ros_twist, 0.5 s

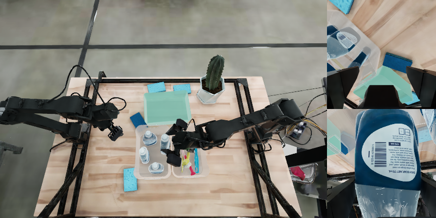R -65 13 196, 14 71 -69, -97 23 4, 64. L 0 231 172, 0 -36 -93, 70 67 -26, 79. Camera -255 13 928, 42 1 -91, 0 -100 -1

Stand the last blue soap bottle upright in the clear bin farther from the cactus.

right_twist: {linear: {x: -0.002, y: 0.020, z: -0.169}, angular: {x: 0.00, y: -0.06, z: 0.01}}
right_gripper: {position: 0.045}
left_twist: {linear: {x: 0.000, y: 0.000, z: 0.000}, angular: {x: 0.00, y: 0.00, z: 0.00}}
left_gripper: {position: 0.080}
